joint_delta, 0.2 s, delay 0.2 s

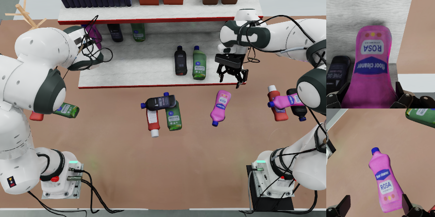R joints 52 18 -33 -118 21 99 -127, 380 -321 154, -56 4 -83, 60 71 -37, 88. L joints -64 28 50 -120 -144 176 -63, 647 447 172, 73 2 -68, -2 100 0, 79. Camera -94 15 1044, 36 0 -93, 0 -100 0

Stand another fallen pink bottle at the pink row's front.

R507406521337509697313499 L495500502498501499497461
